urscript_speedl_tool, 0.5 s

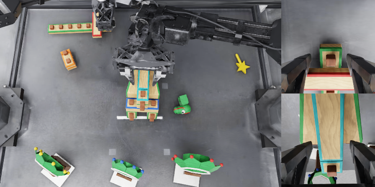R 10 654 231, -2 94 -33, 100 0 -7, 48. L -110 772 493, 0 100 0, 5 0 -100, 47. Camera 806, 0 96 29, 100 0 0

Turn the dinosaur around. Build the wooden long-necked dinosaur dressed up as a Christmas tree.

speedl(in_tool([-0.001, 0.002, 0.012, 0.00, 0.00, 0.00]), a=5) # right
rq_move(77) # right
speedl(in_tool([-0.001, 0.000, 0.013, 0.00, 0.01, 0.00]), a=5) # left
rq_move(76) # left
